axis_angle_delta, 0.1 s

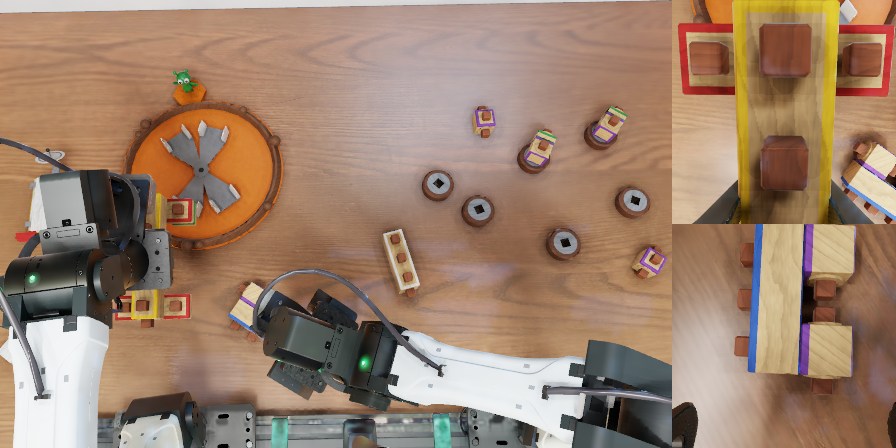R 128 90 76, 25 42 -87, 86 -51 0, 86. L 223 273 200, 39 1 -92, 1 -100 0, 31. Camera 23 33 887, 32 0 -95, -1 -100 0

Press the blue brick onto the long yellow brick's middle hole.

right position: 0.1 0.2 -1.4; rotation: -0.33 0.05 -0.94 2.6; gripper: 8.5
left position: 0.3 -0.1 1.2; rotation: 0.03 -0.94 -0.33 1.8; gripper: 0.0
